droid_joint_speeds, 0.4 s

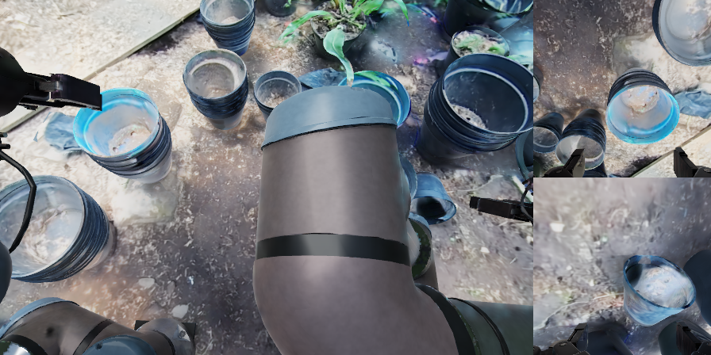R joints -1 -119 137 -93 -62 -92, 216 -492 169, 50 14 -85, 15 96 25, 88. L joints 72 -125 112 -101 -82 -15, 376 246 442, 44 -6 -90, 16 99 1, 87. Camera 79 -12 789, 38 -3 -92, -12 -99 -2

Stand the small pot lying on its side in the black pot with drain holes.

[-0.48, 0.08, 0.32, -0.01, 0.08, -0.52, 0.00, 0.00, 0.00, 0.00, 0.00, 0.00, 0.00, 0.01]
